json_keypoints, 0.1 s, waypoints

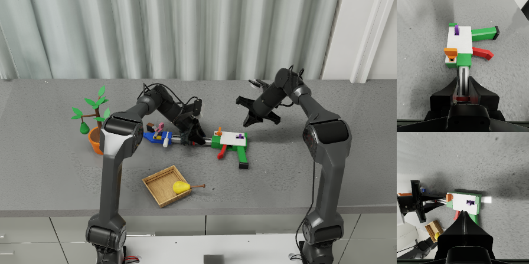R 367 -122 110, 11 48 -87, -12 -87 -49, 0. L 372 29 34, -9 -63 -77, -99 13 1, 20. Camera -653 64 1065, 71 -2 -70, -2 -100 0
{"right": {"points": [353.7, -178.6, 215.0, 368.2, -113.0, 115.1, 365.8, -130.3, 105.3]}, "left": {"points": [382.5, 105.2, 126.5, 352.3, 31.8, 34.3, 392.0, 26.7, 34.1]}}

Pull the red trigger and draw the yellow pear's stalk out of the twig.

{"right": {"points": [352.7, -178.2, 214.9, 367.7, -113.0, 114.8, 365.4, -130.4, 105.1]}, "left": {"points": [382.7, 103.8, 120.4, 363.1, 28.9, 28.2, 382.9, 26.2, 28.3]}}
